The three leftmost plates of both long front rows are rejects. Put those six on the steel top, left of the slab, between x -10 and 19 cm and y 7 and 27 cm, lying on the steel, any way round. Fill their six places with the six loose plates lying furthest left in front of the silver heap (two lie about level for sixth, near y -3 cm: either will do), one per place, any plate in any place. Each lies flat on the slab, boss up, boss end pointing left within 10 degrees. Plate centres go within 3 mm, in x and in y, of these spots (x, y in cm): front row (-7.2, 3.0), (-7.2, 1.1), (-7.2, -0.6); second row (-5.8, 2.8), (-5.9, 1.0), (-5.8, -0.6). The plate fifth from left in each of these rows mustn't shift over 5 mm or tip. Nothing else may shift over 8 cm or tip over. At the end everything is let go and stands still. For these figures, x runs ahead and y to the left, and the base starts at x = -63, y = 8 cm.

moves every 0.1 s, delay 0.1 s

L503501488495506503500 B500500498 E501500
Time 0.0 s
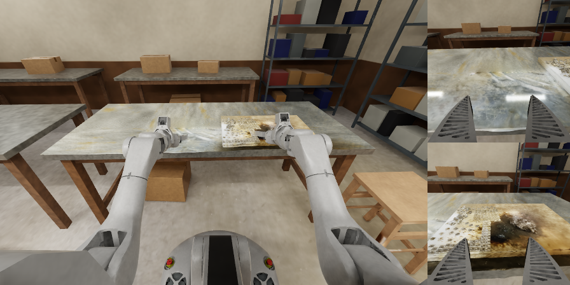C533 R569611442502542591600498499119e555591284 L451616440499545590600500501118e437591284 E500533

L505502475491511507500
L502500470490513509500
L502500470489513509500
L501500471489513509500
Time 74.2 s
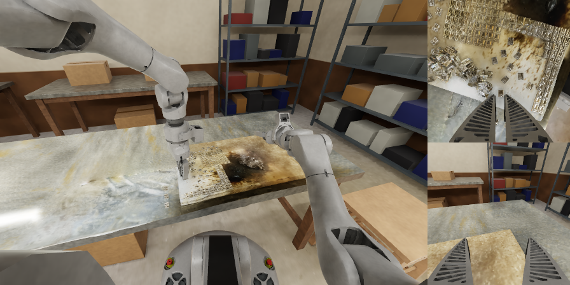C533 R572610446502542591600498499119e558590289 L473628383500600500555500416017e452487326 E500533

hold
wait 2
L500502500
L500505500
L501505500
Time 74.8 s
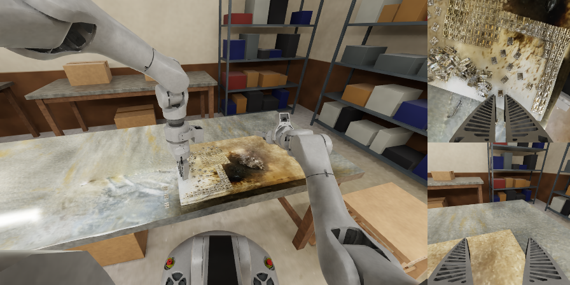C533 R572610446502542591600498499119e558590289 L473628383500600500555500417017e452488326 E500533

L501504500
L501504501
L501502501
hold
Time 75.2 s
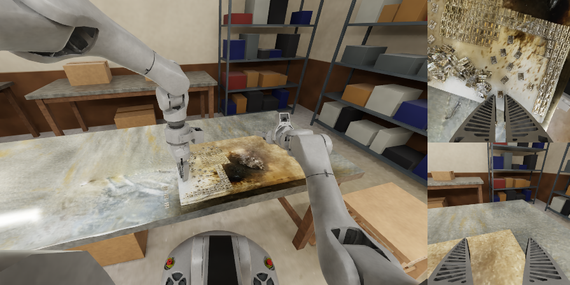C533 R572610446502542591600498499119e558590289 L473630383500600500555500417017e452489326 E500533

hold
hold
L501500500500500500491
L500500500500500500491
hold
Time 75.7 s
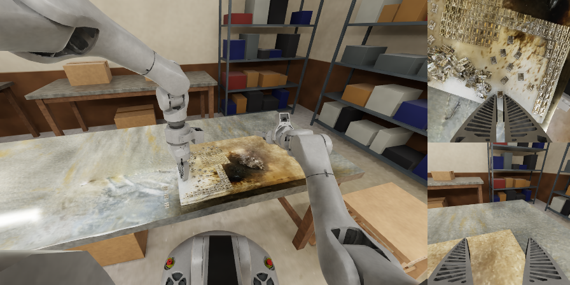C533 R572610446502542591600498499119e558590289 L473630383500600500555500417008e452489326 E500533

hold
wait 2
L500495500
L500489500
L499488485500505500500
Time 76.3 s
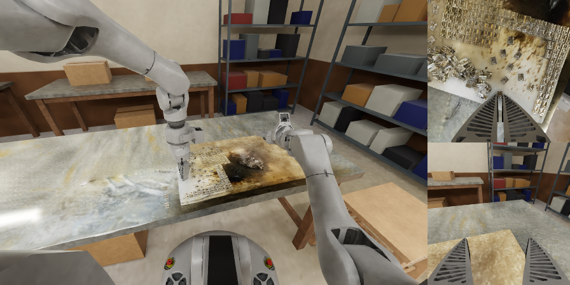C533 R572610446502542591600498499119e558590289 L473628383500600500555500417008e451487325 E500533

L498490470500511500500
L498492477500509500500
L499495478501509499500
L498498476501510500500
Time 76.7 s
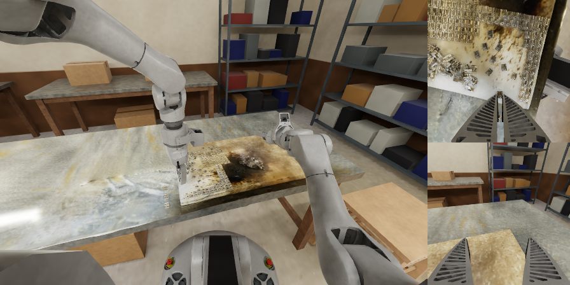C533 R572610446502542591600498499119e558590289 L473626373501600500544500410008e446481322 E500533

L499498475500509500500
L500498488500505500500
L499500491501504500500
L499501490501505500500
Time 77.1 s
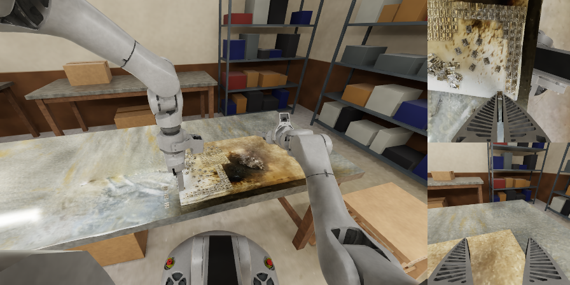C533 R572610446502542591600498499119e558590289 L472626365501600500536499407008e443478320 E500533

L499501489500505500500
L499501491500504500500
L499501492500503500500
L499501494501503500500
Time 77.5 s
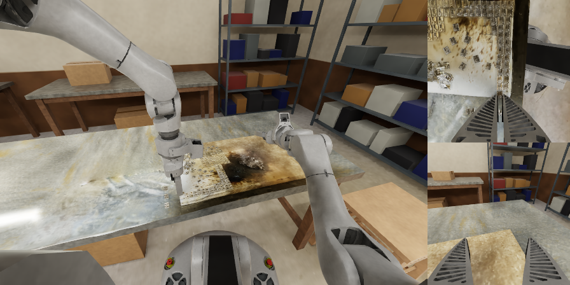C533 R572610446502542591600498499119e558590289 L472627361501600499531499405008e441477319 E500533

L499500496501503500500
L499500495
L500500495500503500500
L500500496
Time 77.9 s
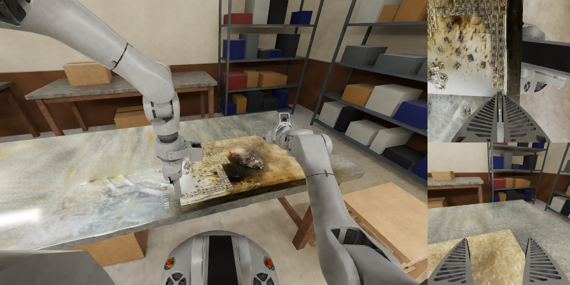C533 R572610446502542591600498499119e558590289 L472628359501600500528499404008e440476319 E500533

hold
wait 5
L500502500
L500504500
L500504500
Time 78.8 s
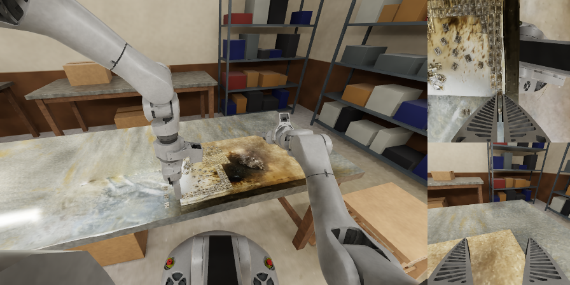C533 R572610446502542591600498499119e558590289 L472628358501600499526499404008e440476318 E500533

L500504500
L500503501
L500502501
L500502501
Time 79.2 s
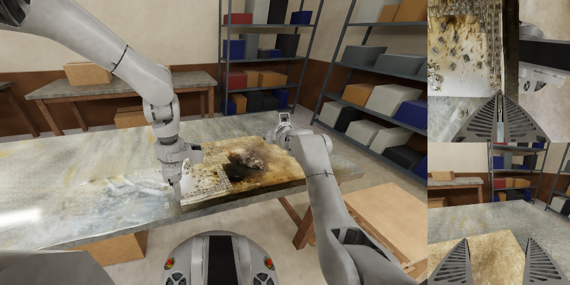C533 R572610446502542591600498499119e558590289 L472629358501600499526499404008e440477319 E500533

L500502501
L500502501
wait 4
L500500500500500500508
L500500500500500500508
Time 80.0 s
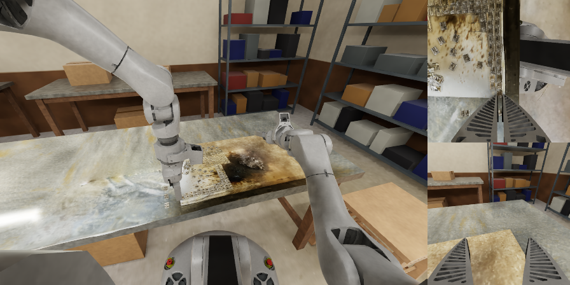C533 R572610446502542591600498499119e558590289 L472629358501600500526499404011e440477319 E500533

L500500500500500500505
hold
L500495500
L500490500
L510489511500504500500
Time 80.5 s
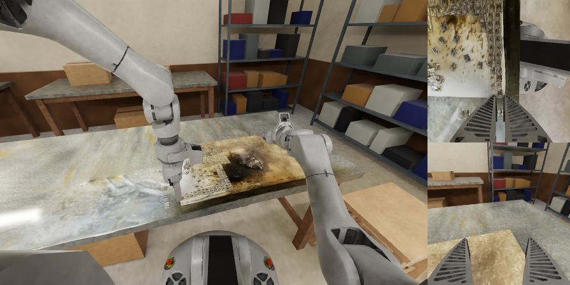C533 R572610446502542591600498499119e558590289 L472628359501600500526500404014e441477319 E500533

L517492519500508501500
L519495522501508501500
L511498511500505500500
L509501509500504500500
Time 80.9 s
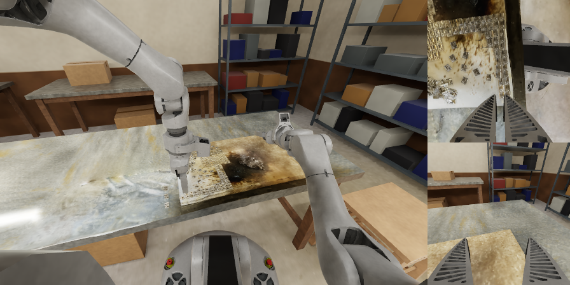C533 R572610446502542591600498499119e558590289 L478625365501600500517500402015e447477320 E500533

L509503510500505500500
L510504510500505500500
L509503508499504500500
L508502506
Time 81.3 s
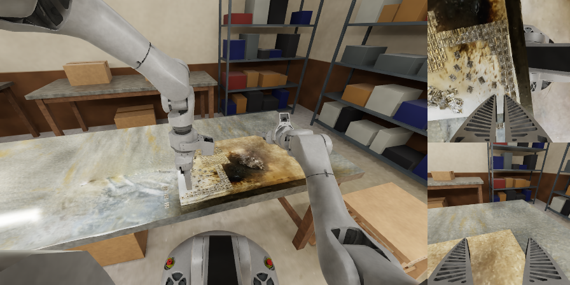C533 R572610446502542591600498499119e558590289 L481627370500600500512500401015e450479321 E500533

L506502505500502500500
L505501504
L505501504500502500500
L505501504500503500500
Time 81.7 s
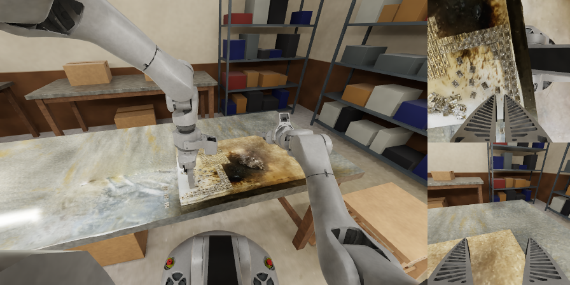C533 R572610446502542591600498499119e558590289 L483627372500600500510500400015e452480322 E500533

L504501503
L503501502
hold
hold
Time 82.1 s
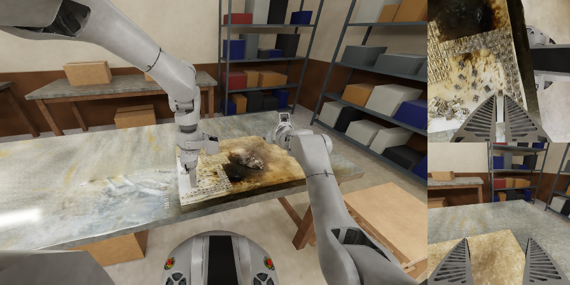C533 R572610446502542591600498499119e558590289 L484628373500600500508500400015e454481323 E500533

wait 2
L500502500
L500505500
L500505500
L499504501
L499504501
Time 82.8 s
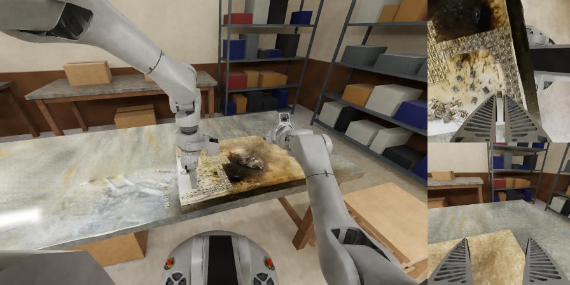C533 R572610446502542591600498499119e558590289 L485629373501600500508500400015e454482323 E500533

L499503501
hold
hold
hold
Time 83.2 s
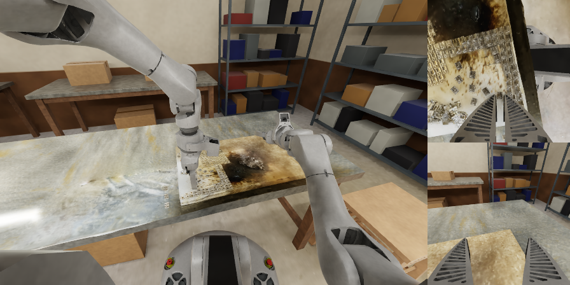C533 R572610446502542591600498499119e558590289 L485630373501600500508500400015e454483324 E500533

hold
hold
L500500500500500500494
L500500500500500500494
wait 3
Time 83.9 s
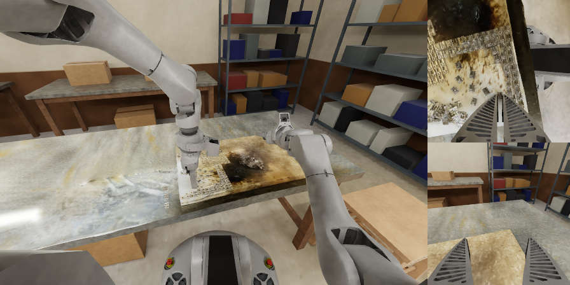C533 R572610446502542591600498499119e558590289 L485630373501600500508500400009e454482323 E500533

hold
L501494500
L501489500
L490488491500496500500
L481492483500492500500
L479494483500491500500
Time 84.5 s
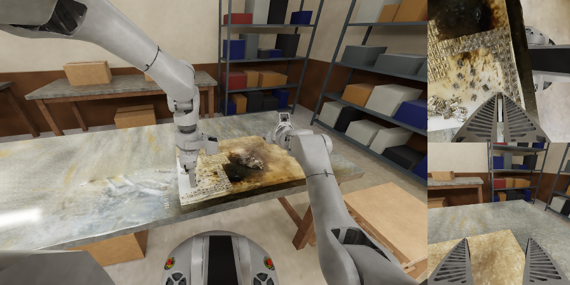C533 R572610446502542591600498499119e558590289 L481627370501600500513500401009e451480322 E500533

L488495490499495500500
L490498491499496500500
L489501490500495500500
L489502490500495500500
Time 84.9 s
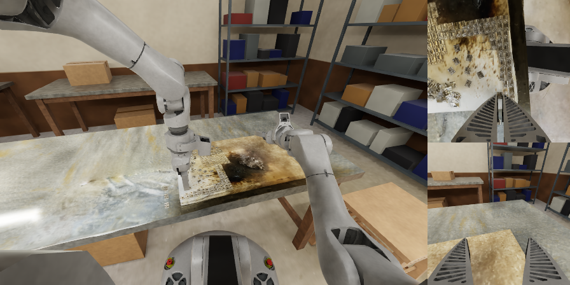C533 R572610446502542591600498499119e558590289 L477627366501600500520500402009e446478320 E500533

L492501491499497500500
L493500492499497500500
L494500493
L494500494500497500500
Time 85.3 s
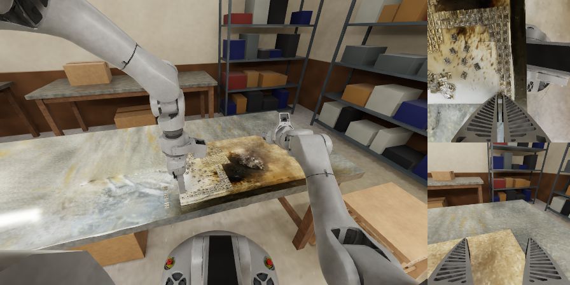C533 R572610446502542591600498499119e558590289 L474627364501600500523500403009e443477320 E500533

L495500494
L494500494500498500500
L496500495
L498499496
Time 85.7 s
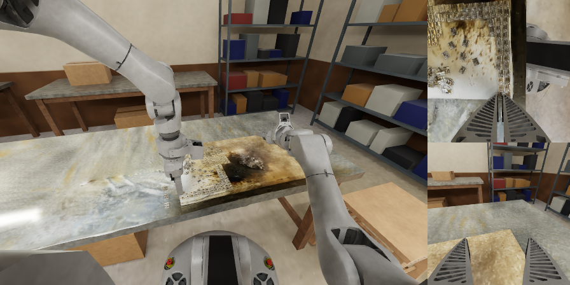C533 R572610446502542591600498499119e558590289 L472628363501600501526500403009e441477319 E500533

L499499497
L499499498
L499499498
L499499498
L500499498
hold
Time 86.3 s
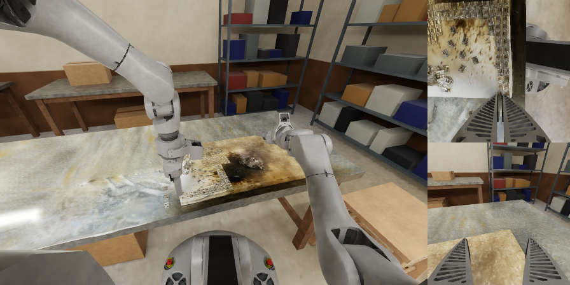C533 R572610446502542591600498499119e558590289 L472628362501600500526500403009e441477319 E500533

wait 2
L500501499
L500502499500499500500
L500503500
L500503500
L500503500
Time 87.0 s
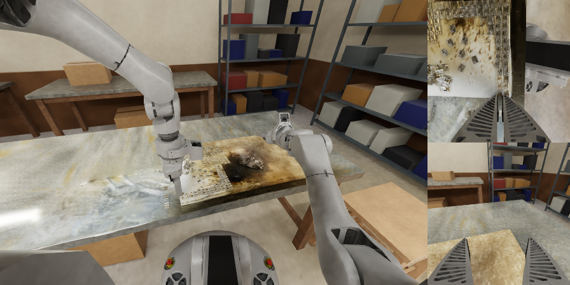C533 R572610446502542591600498499119e558590289 L472628362501600500527500404009e441477319 E500533

L500502501
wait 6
L500500500500500500505
L500500500500500500505
hold
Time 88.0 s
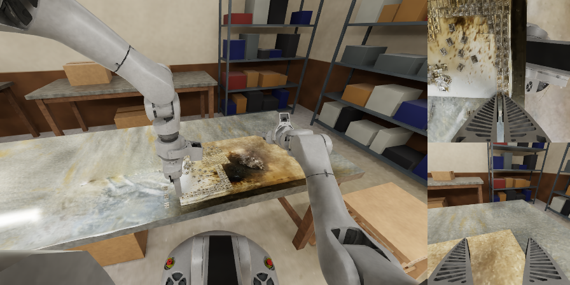C533 R572610446502542591600498499119e558590289 L472629362501600500527500404012e441477320 E500533

hold
L500496500
L500493500
L494486500500500500540
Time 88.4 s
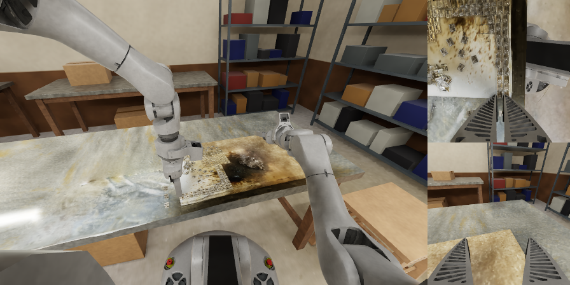C533 R572610446502542591600498499119e558590289 L472628362501600500527500404012e440476319 E500533

L487481500499499501540
L478479503500499501540
L474480505501500500524
L485487503500500500513
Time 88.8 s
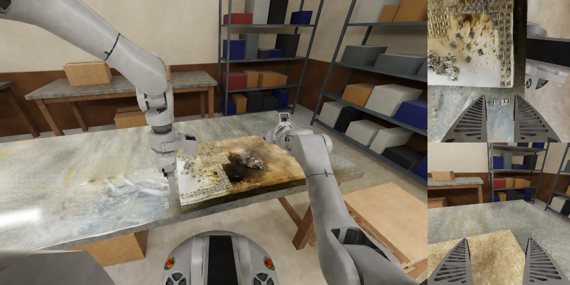C533 R572610446502542591600498499119e558590289 L464621363500600500528500404068e438473316 E500533

L497494501
L500498501
hold
hold
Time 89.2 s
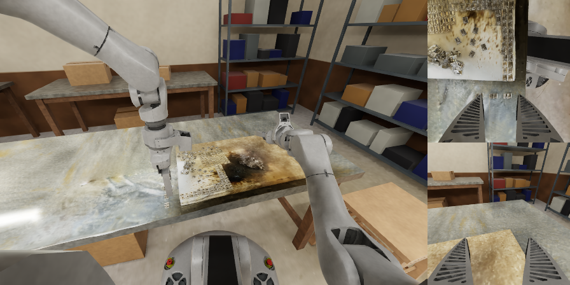C533 R572610446502542591600498499119e558590289 L463620363500600500528500404071e436472315 E500533

hold
hold
hold
hold
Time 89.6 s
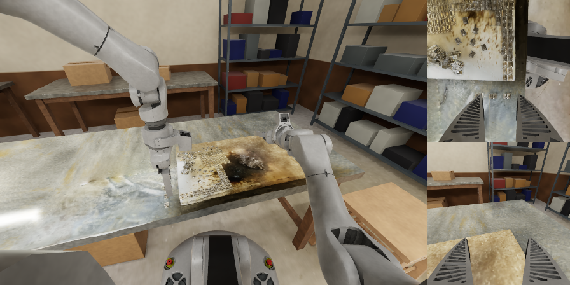C533 R572610446502542591600498499119e558590289 L463620363500600500528499404071e436472315 E500533

hold
hold
hold
hold
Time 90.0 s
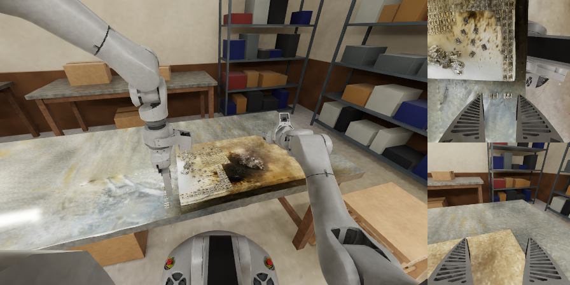C533 R572610446502542591600498499119e558590289 L463620363500600500528500404071e436472315 E500533

hold
hold
hold
hold
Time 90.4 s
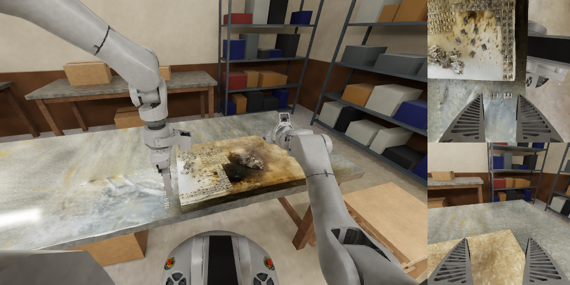C533 R572610446502542591600498499119e558590289 L463620363500600500528500404071e436472315 E500533

done
